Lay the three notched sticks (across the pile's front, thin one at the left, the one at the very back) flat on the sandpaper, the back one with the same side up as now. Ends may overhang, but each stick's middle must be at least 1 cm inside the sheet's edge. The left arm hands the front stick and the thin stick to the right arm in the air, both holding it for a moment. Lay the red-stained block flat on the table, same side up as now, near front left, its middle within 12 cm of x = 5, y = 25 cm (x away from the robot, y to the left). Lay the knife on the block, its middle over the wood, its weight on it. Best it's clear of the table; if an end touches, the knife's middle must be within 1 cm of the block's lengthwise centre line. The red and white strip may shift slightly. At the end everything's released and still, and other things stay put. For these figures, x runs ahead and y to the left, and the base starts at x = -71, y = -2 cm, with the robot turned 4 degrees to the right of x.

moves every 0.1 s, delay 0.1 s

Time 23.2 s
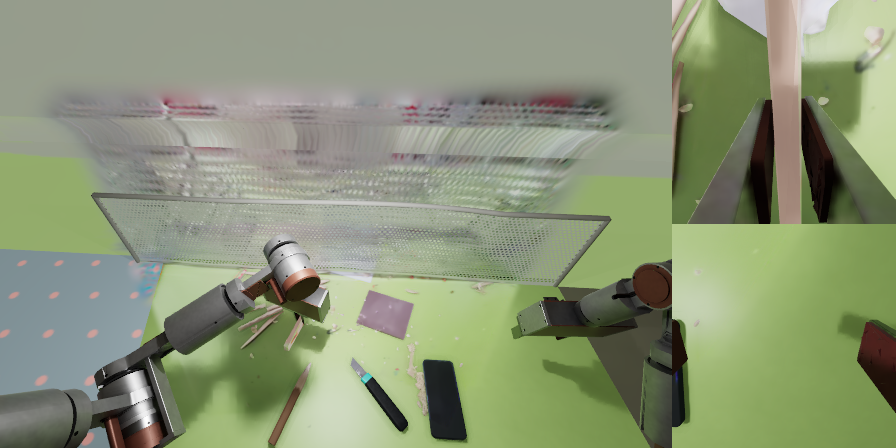C545 R609667330499597525600501500085e625653258 L479690350503600509592500462012e415639294 E500545

L491500493496507498490
L489501492495508497490
L489501492495508497490
L489501491495508497490
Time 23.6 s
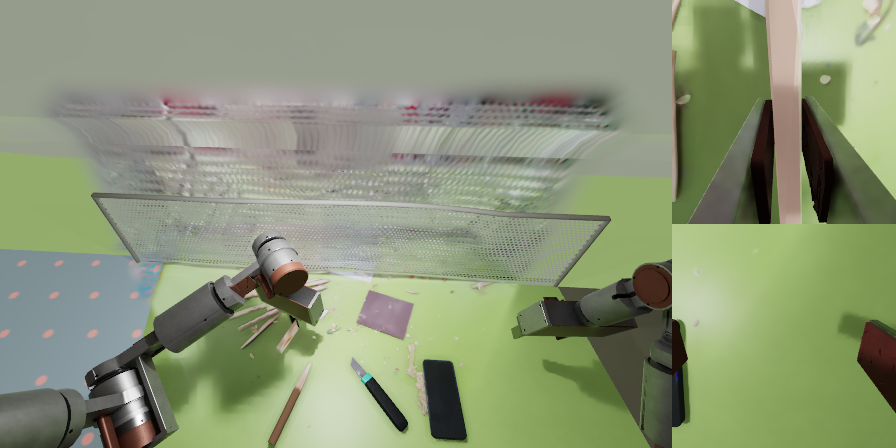C545 R609667330499597525600501500085e625653258 L475690347508600502587493451011e411639294 E500545

L492500494497506498490
L491500494497506498490e485498503
L489501492495508497490e483497504
L489501492495509497490
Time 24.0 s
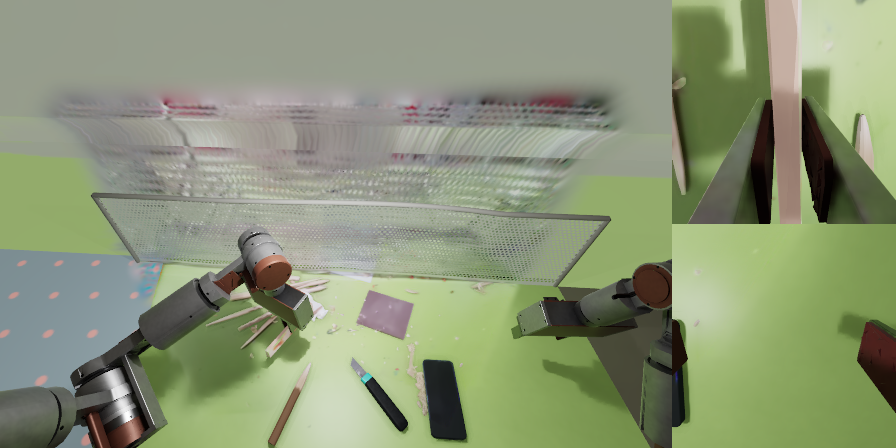C545 R609667330499597525600501500085e625653258 L471690343512599494581487443011e405639295 E500545

L492500494497506498490
L491500494497506498490
L490501492496508497490
L489501492495508497490
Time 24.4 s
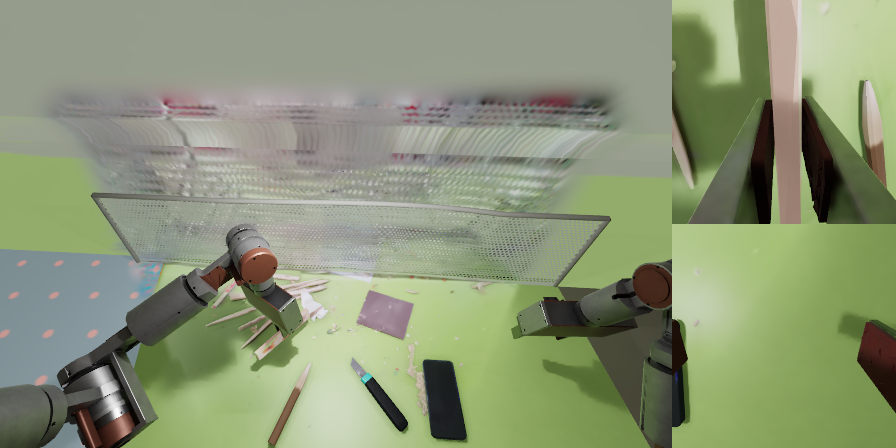C545 R609667330499597525600501500085e625653258 L468690340515598487573480435011e400638295 E500545

L491500494496506498490
L491500494497506498490
L490501492496508497490
L489501492495508497490
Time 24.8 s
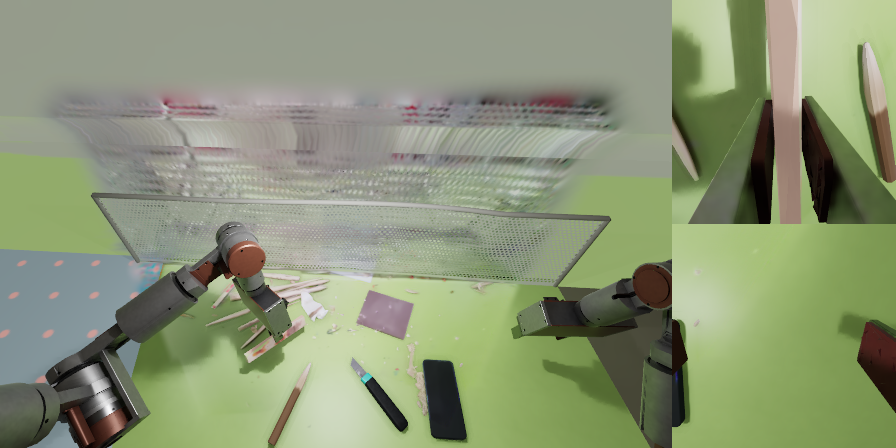C545 R609667330499597525600501500085e625653258 L464690337517597480566474429011e397638296 E500545

L492500494496506498490
L492500494497506498490
L489500492496508497490
L488501491495508497490
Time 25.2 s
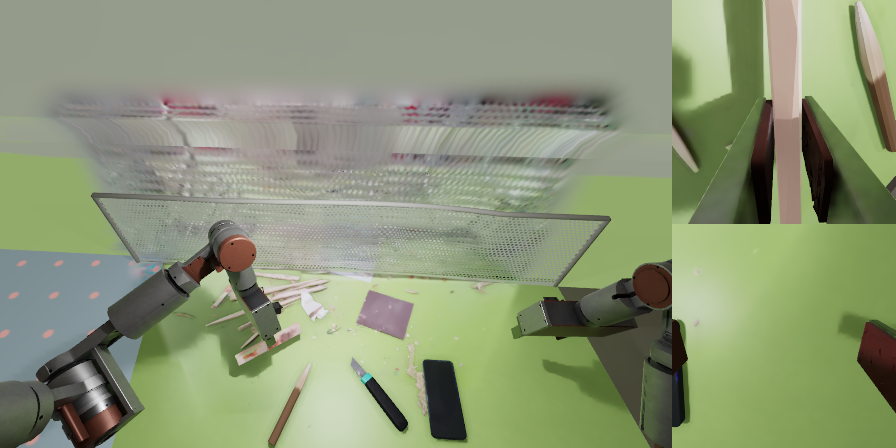C545 R609667330499597525600501500085e625653258 L460690334519594471555466424011e393637296 E500545

L492500494496506498490
L492500494496506498490
L490500492496508497490
L489500492496508497490
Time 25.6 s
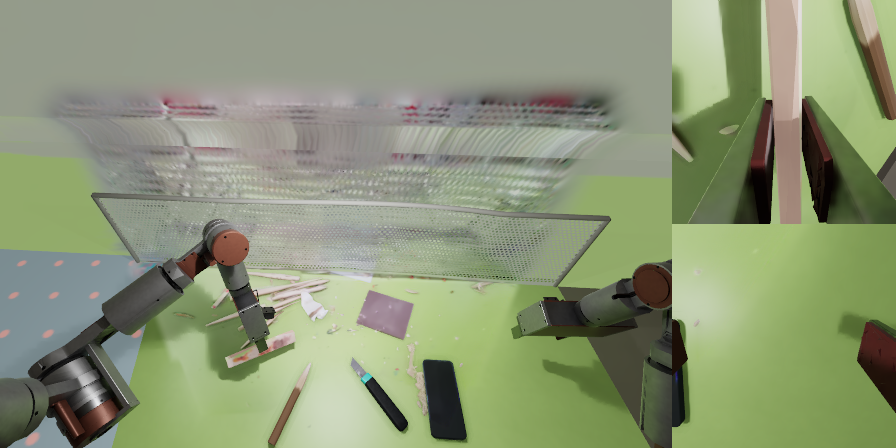C545 R609667330499597525600501500085e625653258 L456690330519591463544459421011e391636297 E500545

L491500494497506498490
L491501494496506498490
L490501492495508497490
L489500492495508497490
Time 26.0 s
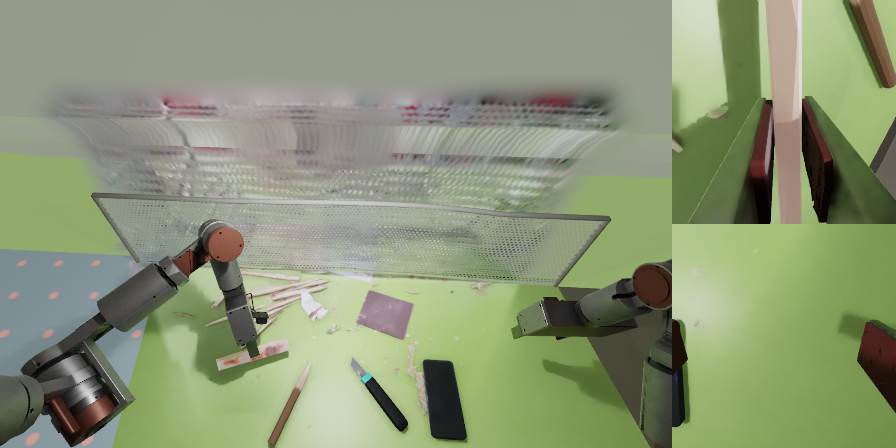C545 R609667330499597525600501500085e625653258 L451691327518588455534452419011e388635297 E500545

L492500494497506498490
L492500494497506498490
L489500492496508497490
L488500492495509497490
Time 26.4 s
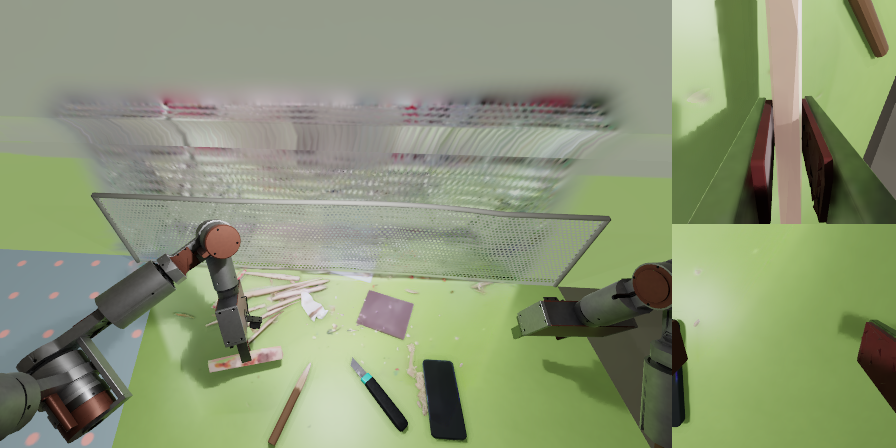C545 R609667330499597525600501500085e625653258 L447691324516584449522446419011e387633298 E500545

L492500494496506498490
L492500494497506498490
L490501492496508497490
L489501491495508497490
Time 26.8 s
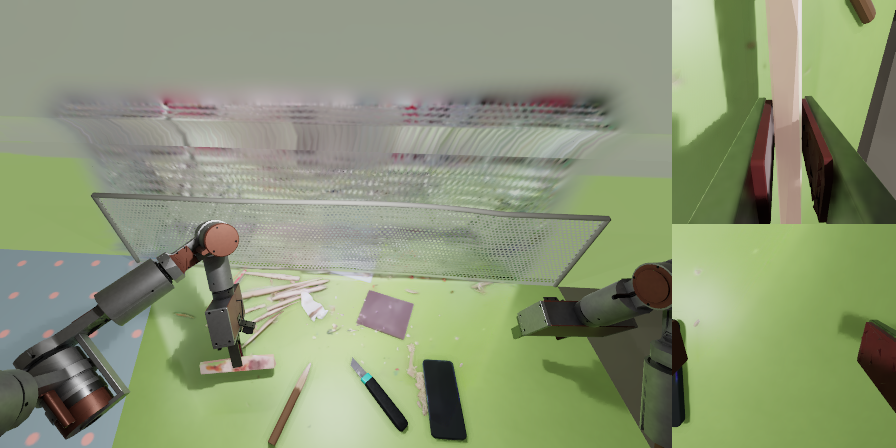C545 R609667330499597525600501500085e625653258 L443691321514580442511440420011e386632299 E500545

L492501494496506498490
L493504496497505498490
L493508495497506498490
L495505496498504499490
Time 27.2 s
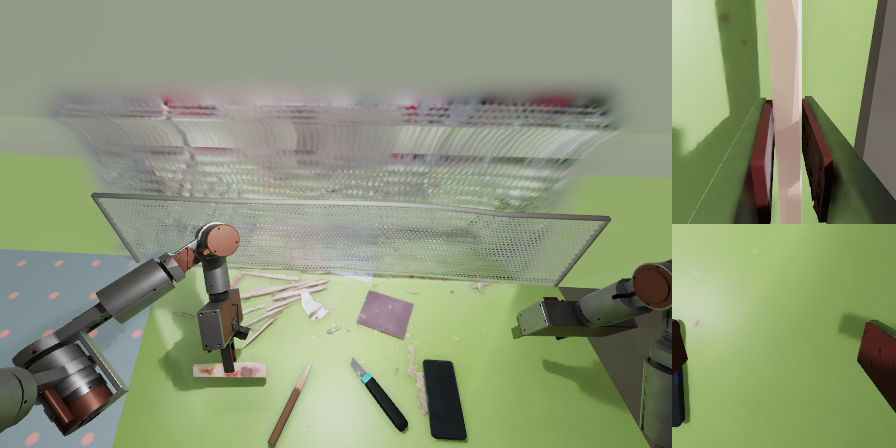C545 R609667330499597525600501500085e625653258 L440692319511577437503436423011e386632300 E500545

L498507498
L499511500
L500512500
L500513500
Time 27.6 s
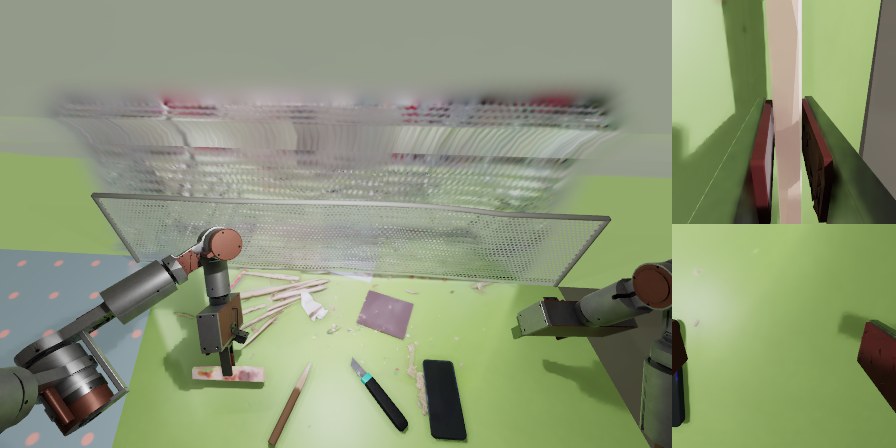C545 R609667330499597525600501500085e625653258 L439696318510576436500435424011e386632300 E500545

L500510500
L501507499
L501506500
L500505500
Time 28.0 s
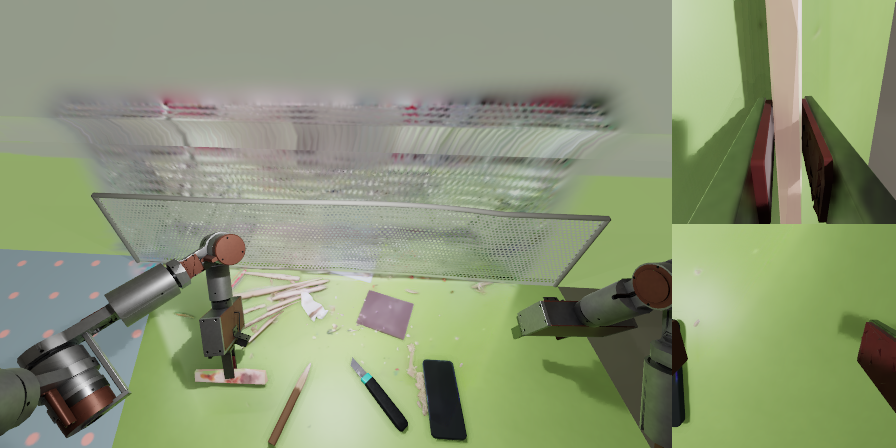C545 R609667330499597525600501500085e625653258 L439700318510576436500435424011e387632300 E500545

L500503500
L500502500
hold
hold
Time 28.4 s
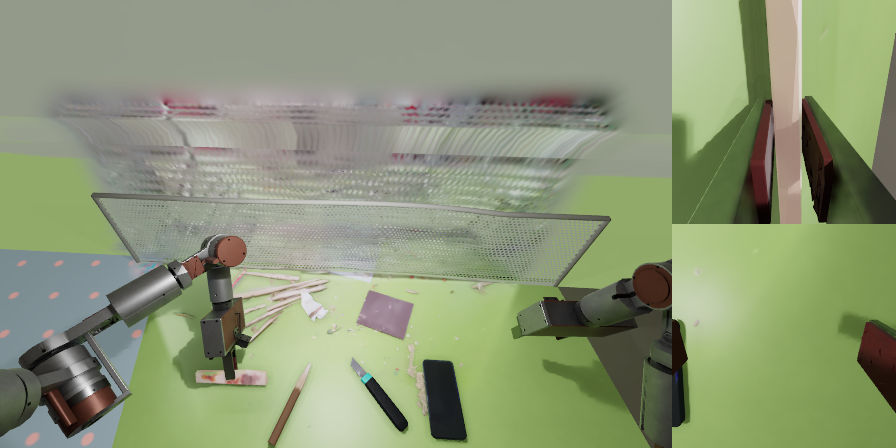C545 R609667330499597525600501500085e625653258 L439701318510576436500435424011e388632300 E500545

L500500500500500500514
L500500500500500500508
hold
hold
hold
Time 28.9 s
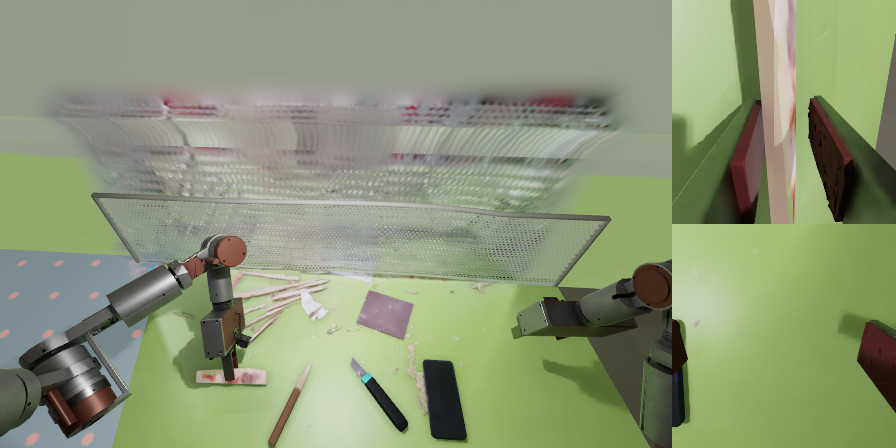C545 R609667330499597525600501500085e625653258 L439701318510576436500435424020e388632300 E500545

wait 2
L499498502
L499495504
L499492506
L499490508
L499489509
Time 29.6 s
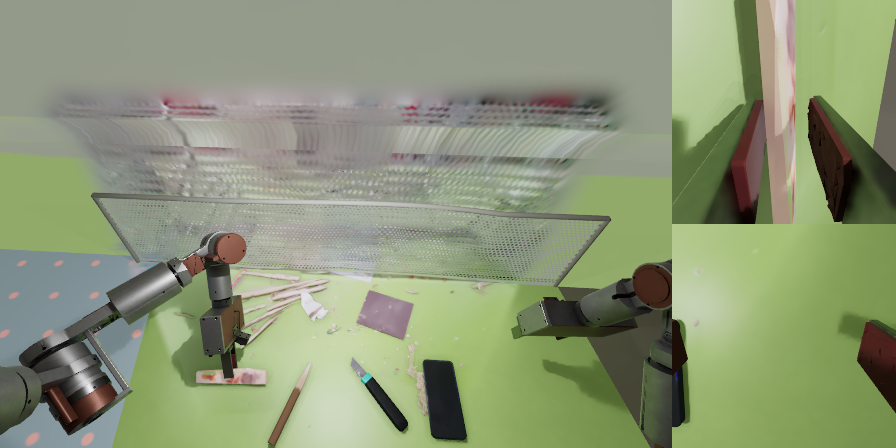C545 R609667330499597525600501500085e625653258 L438699320510576436501435424020e388631301 E500545

L499489509
L499488506
L499487504
L500492503
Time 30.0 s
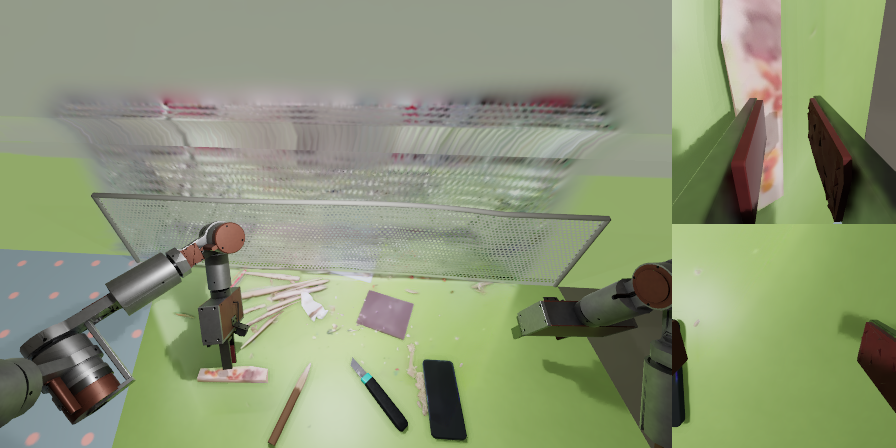C545 R609667330499597525600501500085e625653258 L438694323510576435500435424020e388629303 E500545

L500492501500500500505
L500488500500500500505
L500491500
L500497500
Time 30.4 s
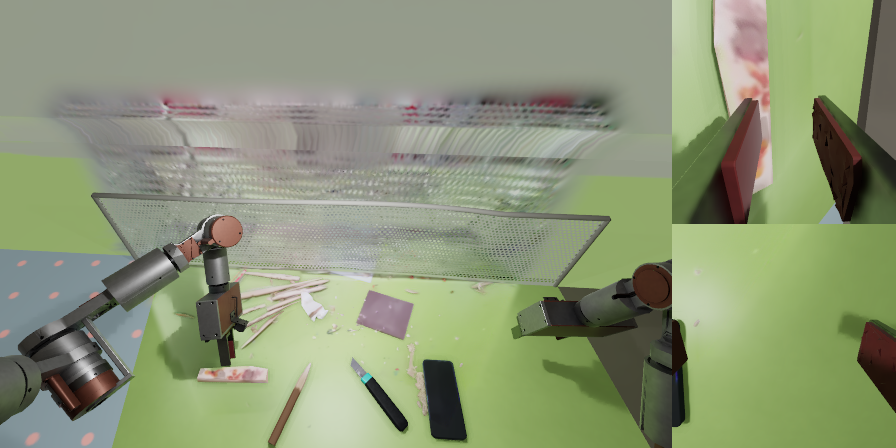C545 R609667330499597525600501500085e625653258 L438690323510576436500435424024e388628304 E500545

hold
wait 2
L500501503502499500500e498502497
L499503511508496501500e496508491
L496504520516492502500e493516482
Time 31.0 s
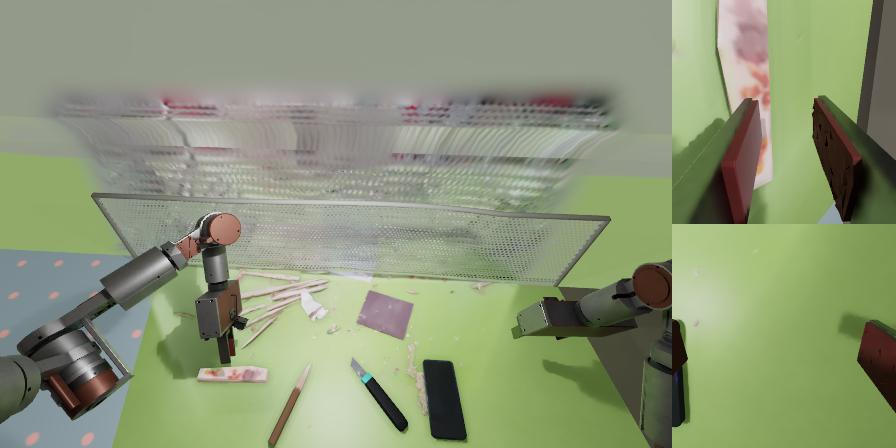C545 R609667330499597525600501500085e625653258 L438689325511578438501438422024e387629303 E500545

L492503529522488503500e491521475
L485497537525484503500e491522471
L477489541526480503500e491522469
L469483540526477504500e491521468
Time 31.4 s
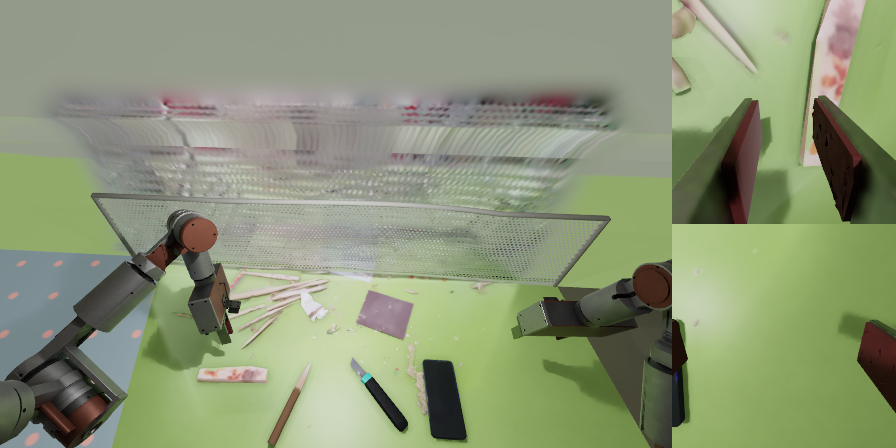C545 R609667330499597525600501500085e625653258 L432688341516596476526473408024e383638291 E500545

L465478534524478503500e492518470
L467479524519482502500e493513476
L478486513511489502500e496507485
L492496504503496501500e499503495
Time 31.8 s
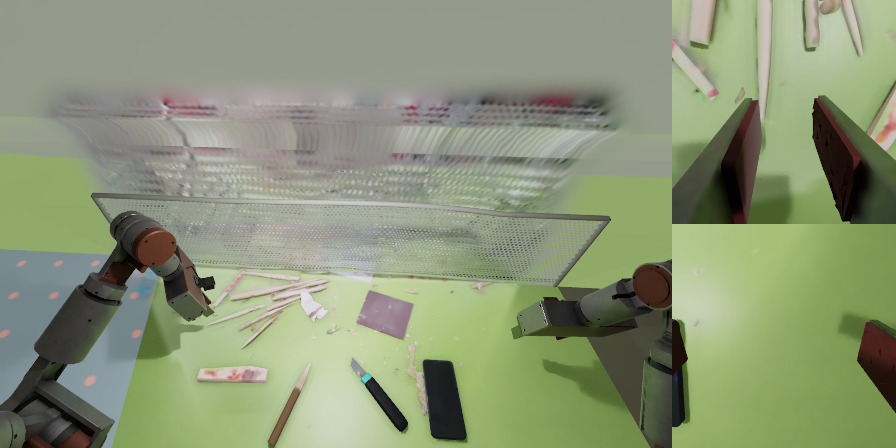C545 R609667330499597525600501500085e625653258 L419680352515599508551499414024e380644281 E500545

hold
hold
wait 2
R498502501501499500500e499501498
R491507504502497499500e498502493
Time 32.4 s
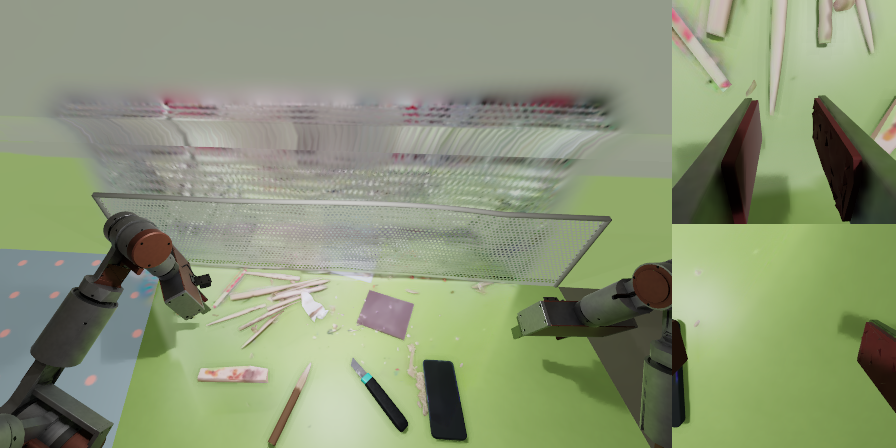C545 R609667330499597526600501500085e625654257 L419680352515599508551500414024e380644281 E500545

R482514507504495497500e496504488
R472520508507492497500e495506481
R461524507508489498500e494507475
R451526505509487498500e492507472
